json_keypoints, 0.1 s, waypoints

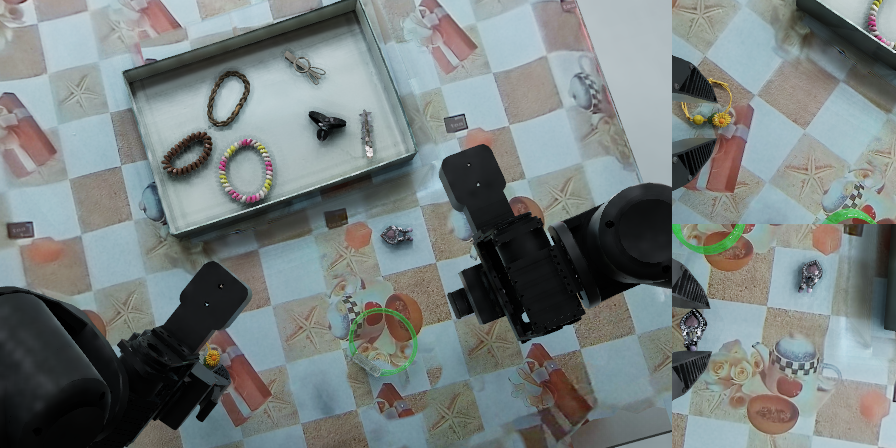R 288 -141 52, 7 1 -100, 14 -99 0, 35. L 292 171 40, 12 -17 -98, -81 -58 0, 30. Camera 196 48 1018, 21 -5 -98, -26 -97 0
{"right": {"points": [279.3, -142.5, 171.8, 283.7, -113.9, 52.1, 291.5, -168.8, 52.1]}, "left": {"points": [277.4, 191.2, 157.2, 271.5, 156.7, 39.7, 312.4, 185.9, 39.8]}}

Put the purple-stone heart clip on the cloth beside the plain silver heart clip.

{"right": {"points": [278.9, -143.7, 171.6, 284.2, -119.6, 51.9, 290.6, -165.3, 51.9]}, "left": {"points": [277.9, 192.6, 156.8, 271.1, 156.5, 39.7, 313.4, 186.2, 39.5]}}
